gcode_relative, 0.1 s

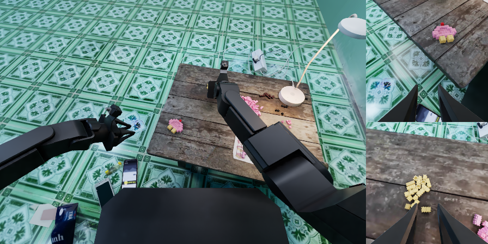R 692 -118 28, 69 0 -72, -5 -100 -4, 28. L 474 213 63, 42 -61 -67, -82 -57 0, 28. Base. Camera 217 24 570, 50 1 -87, 0 -100 0

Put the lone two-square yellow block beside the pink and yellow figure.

T1 G91 G1 X0.1 Y-0.4 Z-2.4 A-0.6 B0.5 C0.0 S22.8
T2 G91 G1 X0.0 Y0.0 Z0.0 A0.0 B0.0 C0.0 S29.0
